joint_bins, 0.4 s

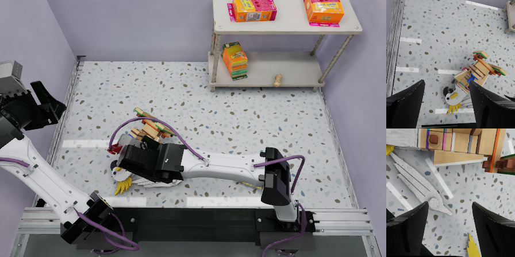R joints 81 114 105 -52 30 6, 161 130 173, 57 33 -75, 79 -48 38, 61. L joints 50 66 103 -82 46 20, 212 380 389, 86 -10 -50, 3 -97 24, 64. Camera -170 15 961, 49 0 -87, 0 -100 1

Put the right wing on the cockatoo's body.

124 145 144 141 128 122 184 128 128 128 128 128 128 190
